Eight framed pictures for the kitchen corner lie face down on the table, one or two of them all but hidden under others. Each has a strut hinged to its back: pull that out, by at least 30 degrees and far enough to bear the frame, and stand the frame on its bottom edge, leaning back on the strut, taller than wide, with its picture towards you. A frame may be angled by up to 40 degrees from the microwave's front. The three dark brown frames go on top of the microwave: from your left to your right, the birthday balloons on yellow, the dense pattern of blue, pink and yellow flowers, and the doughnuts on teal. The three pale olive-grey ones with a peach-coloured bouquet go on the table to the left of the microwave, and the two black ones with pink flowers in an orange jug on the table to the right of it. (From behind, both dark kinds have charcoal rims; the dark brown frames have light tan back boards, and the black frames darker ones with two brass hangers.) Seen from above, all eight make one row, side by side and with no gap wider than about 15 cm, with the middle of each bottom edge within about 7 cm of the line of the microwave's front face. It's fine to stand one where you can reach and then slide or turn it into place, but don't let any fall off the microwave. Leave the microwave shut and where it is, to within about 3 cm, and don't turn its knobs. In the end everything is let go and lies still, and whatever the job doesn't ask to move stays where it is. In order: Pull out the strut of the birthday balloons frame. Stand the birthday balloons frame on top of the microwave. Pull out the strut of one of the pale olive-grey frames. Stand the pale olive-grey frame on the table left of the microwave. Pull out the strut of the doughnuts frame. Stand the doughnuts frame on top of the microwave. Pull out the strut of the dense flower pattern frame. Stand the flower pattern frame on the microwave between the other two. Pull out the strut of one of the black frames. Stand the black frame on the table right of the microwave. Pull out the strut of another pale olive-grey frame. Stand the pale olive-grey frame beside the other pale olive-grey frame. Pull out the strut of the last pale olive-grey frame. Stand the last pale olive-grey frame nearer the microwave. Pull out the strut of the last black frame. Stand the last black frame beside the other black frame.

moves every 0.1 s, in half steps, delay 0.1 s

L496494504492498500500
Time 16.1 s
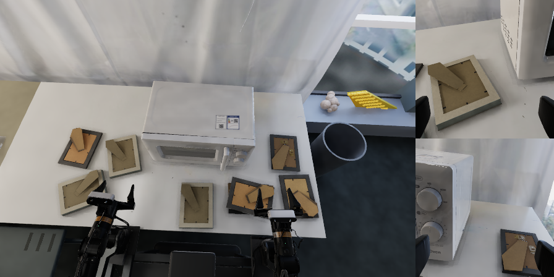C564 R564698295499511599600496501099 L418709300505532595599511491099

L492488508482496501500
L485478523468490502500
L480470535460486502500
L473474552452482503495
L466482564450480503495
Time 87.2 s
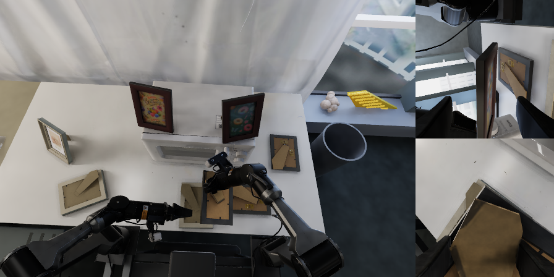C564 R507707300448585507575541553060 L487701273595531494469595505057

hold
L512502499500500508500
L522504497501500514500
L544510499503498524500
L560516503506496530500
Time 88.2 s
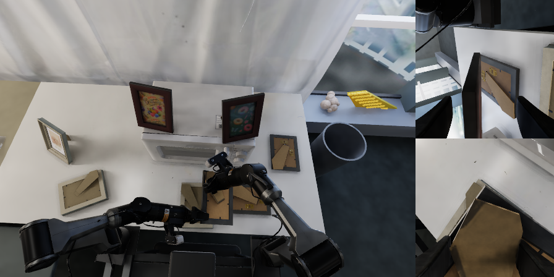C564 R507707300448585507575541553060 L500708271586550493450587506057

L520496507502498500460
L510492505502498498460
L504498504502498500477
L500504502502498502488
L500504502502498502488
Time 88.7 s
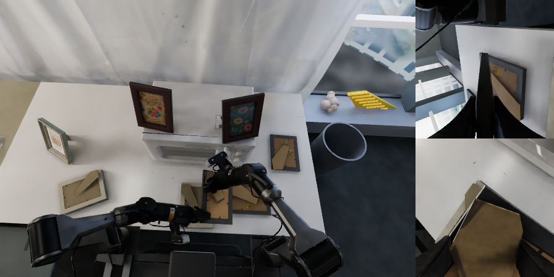C564 R507707301448585508575540553060 L504708272587550495451587507013

L498504502502498502488
R506492496508504506490 L498504502
R510486495517510511490 L498504502
R516480493527516520490 L498504504
R518476493533518524490 L498504504
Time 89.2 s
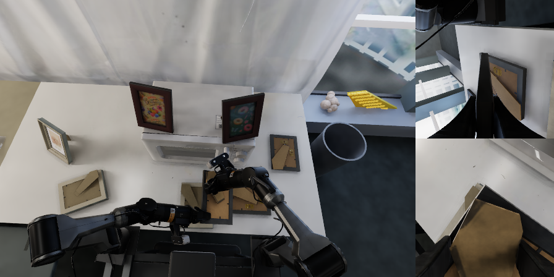C564 R508706300446583514575540553060 L504709271587550495451587508013

R521474489538520528490 L498502504
R521474487540522530490 L498502504
R523476485540522530490 L498502504
R523478485540522528490
R521482487533520524490
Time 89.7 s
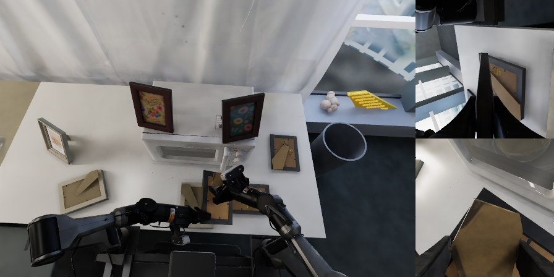C564 R512701298436563543575540553060 L504709271586550495450586508013

R517484487529516522490
R512490493519510513490
R506494498510506507490
R502496500
hold
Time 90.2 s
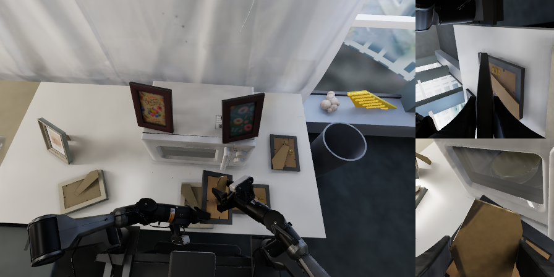C564 R514699297434548557575540553060 L504709271586550495450586508013

hold
hold
hold
hold
hold
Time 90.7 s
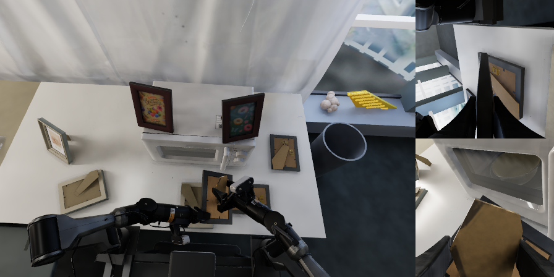C564 R514699297434548558575540553060 L504709271586550495450586508013

hold
R500498502500500500522
R500498502500500500522
R500498502500500500518
R500504500 L506488492504506496490
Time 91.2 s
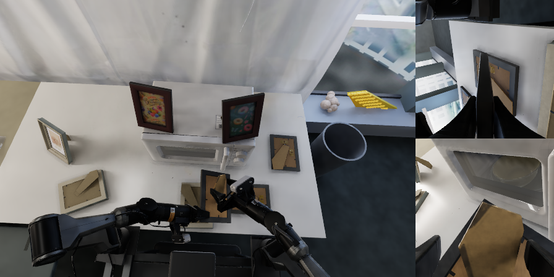C564 R514698297433546558575541553080 L503711273585553497447585504013

R502506500 L507482490504510494490
R502506500 L507484490504508494490
R500506498 L507484490504508494490
R513496487 L506486494504506496490
R527488476 L504488498
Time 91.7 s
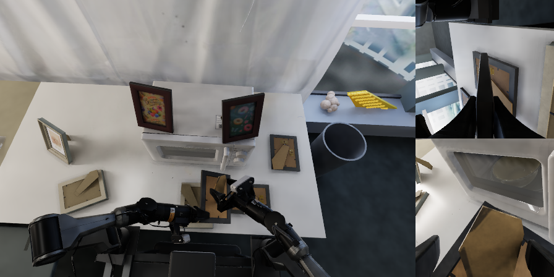C564 R514698297433546559575541553081 L503711272585552496448585505013

R546480471496502496500 L504490500
R558476471494504492500 L502494500
R583494517477520483500 L494496506488490499490
R602516562462534472500 L487496511478480501490
R621536587450544471500 L473494522460464500490
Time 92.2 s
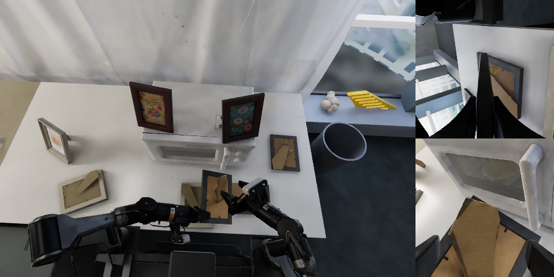C564 R526693295440553560580539546081 L504709272586550495450586504013

R634548592444548471500 L464498530446452501490
R641550582442546475500 L456496541436440500490
R644548574443546477500 L456492545430436496490
R646544572447544479500 L461476550427436488490
R646542572449544481500 L467462552427436480490
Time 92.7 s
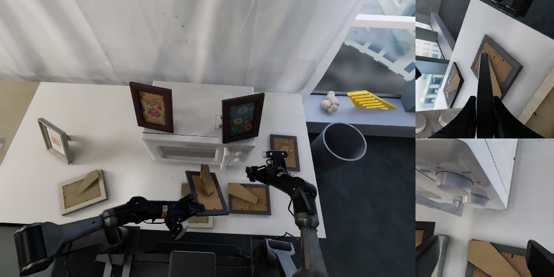C564 R553701313471583547595532503081 L498704278588546507461580455013

R641540580459542480500 L475440556428440472490
R635542586465538480500 L481420559428444464490
R626554595471534480500 L490390563433452456490
R616564599477530479500 L495370560437460448490
R595578587479522481500 L495358556443470447490
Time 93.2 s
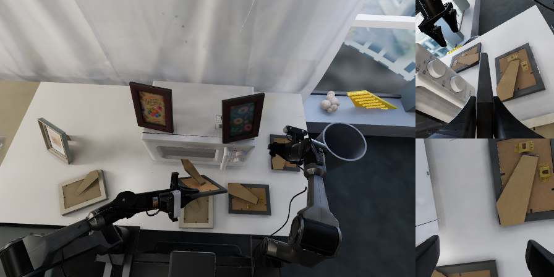C564 R580710332493596528595515472081 L494688290592531523504551414013

R576586574481516485500 L495354554449478447490
R549580545483510491500 L491354553455486451490
R529572522488508495500 L489354551457490452490
R515542509494504496500 L485358557457494456490
R510518507 L484366567456498460490
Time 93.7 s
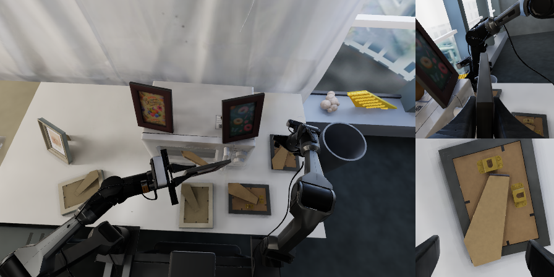C564 R591726343503599515593503462081 L493656301595505530529516406013

R506506506 L477392591448498467490
R504502506 L472414612440498473490
R504502504 L471462626441496483490
R504502504 L469500628443494489490
R502502502 L476528608458494494490
